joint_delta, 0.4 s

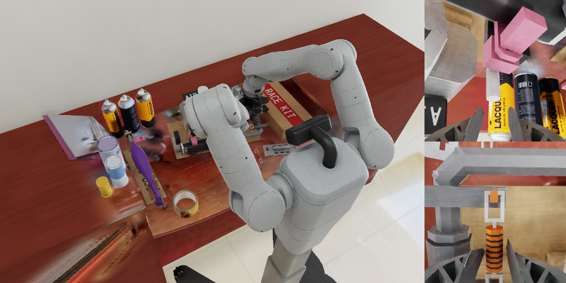R joints -135 91 108 -85 29 -39 35, 465 -98 116, 4 -1 -100, 20 98 -1, 23. L joints 118 78 -117 -125 -6 24 -38, 477 149 199, 72 20 -67, -29 96 -2, 24. Camera -363 525 1178, 57 -31 -76, -48 -88 0

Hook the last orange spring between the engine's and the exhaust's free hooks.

R528497504502522475525502 L500500500500500500500501
